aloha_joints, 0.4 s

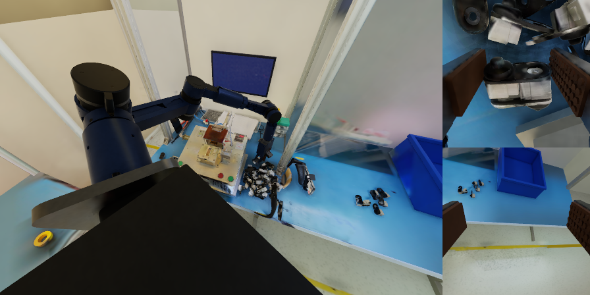R joints -90 13 110 -85 126 1, 329 -503 699, 78 2 -63, 32 -87 38, 75. L joints 17 70 -42 81 -64 -120, 556 269 35, 1 0 -100, -100 3 -1, 52. Torso joints 226. Base. Head 45 47. Camera 5 43 753, 48 48 -73, 71 -71 0
[0.290, 1.213, -0.729, 1.418, -1.124, -2.087, 0.68, -1.574, 0.223, 1.917, -1.479, 2.195, 0.023, 1.00, 0.226, 0.000, 0.000, 0.000, 0.783, 0.819]

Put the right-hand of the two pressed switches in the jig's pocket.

[0.299, 1.221, -0.713, 1.418, -1.118, -2.080, 0.56, -1.574, 0.223, 1.917, -1.479, 2.195, 0.023, 1.00, 0.226, 0.000, 0.000, 0.000, 0.781, 0.819]
